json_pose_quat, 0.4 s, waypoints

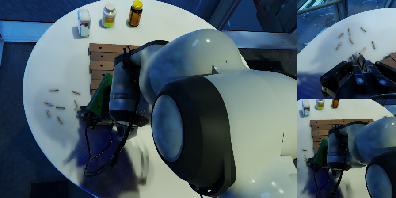R 516 206 17, 29 66 -69, 91 -41 -1, 17. Camera 105 192 850, 48 -22 -85, -6 -98 21
{"arm": {"position": [0.516, 0.206, 0.017], "rotation": [0.220, -0.772, -0.499, -0.327], "gripper": 0.017}}

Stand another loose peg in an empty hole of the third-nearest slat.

{"arm": {"position": [0.519, 0.205, 0.013], "rotation": [0.210, -0.775, -0.503, -0.320]}}
